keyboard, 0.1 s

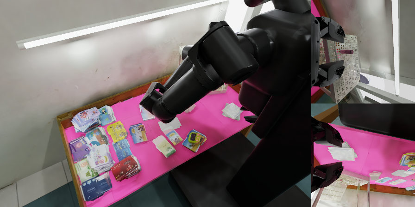R 504 844 707, -53 67 52, -47 -74 47, 44. L 247 548 905, 0 44 90, 100 0 1, 55. Camera 919, 0 73 68, 100 0 0

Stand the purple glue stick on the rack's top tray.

L> d1 r3 s2 x1
